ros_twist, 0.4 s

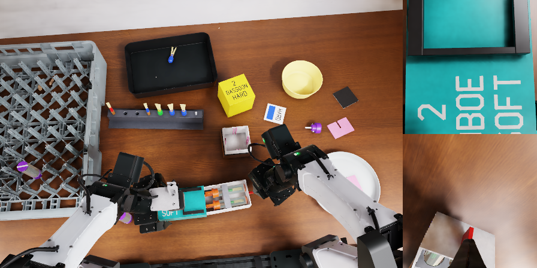R 188 -137 46, -2 31 -95, -84 -51 -15, 0. L 171 104 33, 1 -49 -87, -100 -3 0, 93. Camera 21 11 915, 36 -2 -93, -8 -100 -1

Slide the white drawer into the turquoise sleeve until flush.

right_twist: {linear: {x: -0.003, y: -0.001, z: -0.002}, angular: {x: -0.01, y: 0.01, z: 0.01}}
right_gripper: {position: 0.000}
left_twist: {linear: {x: 0.001, y: -0.001, z: 0.000}, angular: {x: 0.00, y: 0.00, z: 0.00}}
left_gripper: {position: 0.033}
